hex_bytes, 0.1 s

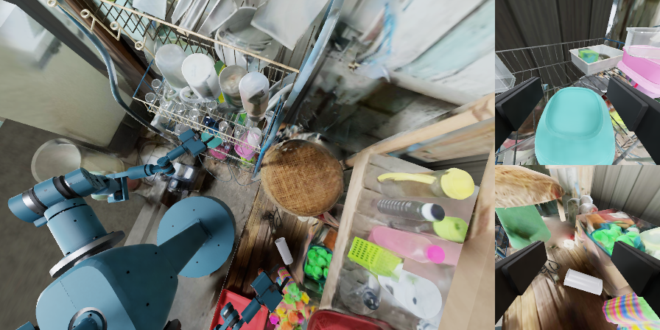R 174 947 -420, 74 37 57, 62 -4 -78, 72. L -236 958 341, 72 29 63, 66 0 -75, 72. Camera 1256, 0 99 15, 100 0 0

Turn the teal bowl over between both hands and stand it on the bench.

8008008008008008000007B37F081D7FA7CB7E9000
